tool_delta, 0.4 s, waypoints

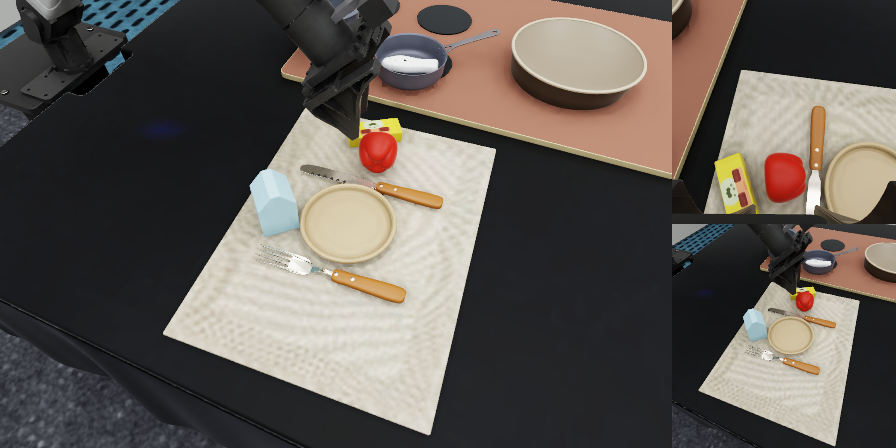R 17 382 440, 64 75 -16, -23 -2 -97, 50. Camera 468, -1 82 58, 100 2 0

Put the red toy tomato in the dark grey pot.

R495500501502497501499
